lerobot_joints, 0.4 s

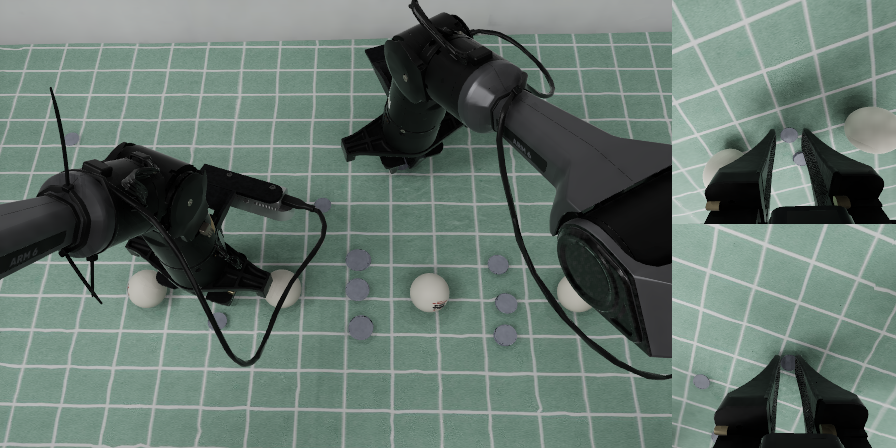R joints 30 136 -109 -2 57 12, 453 -59 14, 17 6 -98, 31 -95 0, 18. L joints -27 107 -59 -3 42 -5, 295 145 14, 4 -1 -100, -33 -94 -1, 28. Camera 10 -13 689, 47 4 -88, 0 -100 -4
{"right_j1.pos": 30.2, "right_j2.pos": 135.6, "right_j3.pos": -109.1, "right_j4.pos": -2.4, "right_j5.pos": 57.1, "right_j6.pos": 11.9, "right_grip.pos": 18, "left_j1.pos": -26.5, "left_j2.pos": 107.5, "left_j3.pos": -58.9, "left_j4.pos": -3.3, "left_j5.pos": 42.0, "left_j6.pos": -4.8, "left_grip.pos": 29}

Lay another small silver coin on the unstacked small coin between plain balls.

{"right_j1.pos": 31.3, "right_j2.pos": 133.9, "right_j3.pos": -110.6, "right_j4.pos": -2.6, "right_j5.pos": 60.6, "right_j6.pos": 12.4, "right_grip.pos": 11, "left_j1.pos": -17.9, "left_j2.pos": 106.2, "left_j3.pos": -67.7, "left_j4.pos": -3.0, "left_j5.pos": 51.6, "left_j6.pos": -0.8, "left_grip.pos": 28}
